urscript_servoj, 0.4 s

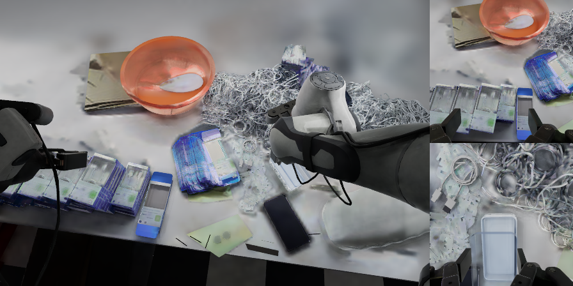R joints 11 19 4 -122 -2 138 -17, 540 -153 98, -4 -1 -100, 56 -83 -2, 62. L joints 4 -65 6 -163 1 126 7, 351 360 390, 49 -2 -87, 0 -100 2, 88. Camera 152 30 898, 46 6 -89, 12 -99 0
servoj([0.1934, 0.3269, 0.0713, -2.1305, -0.0331, 2.4014, -0.3033]) # right
rq_move(74) # right
servoj([0.0727, -1.1322, 0.1127, -2.8380, 0.0217, 2.2077, 0.1277]) # left
rq_move(0) # left

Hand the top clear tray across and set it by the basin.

servoj([0.2259, 0.3041, 0.0650, -2.1075, -0.0204, 2.3620, -0.1138]) # right
servoj([-0.0480, -1.0224, 0.1501, -2.8286, 0.0058, 2.2882, 0.2474]) # left
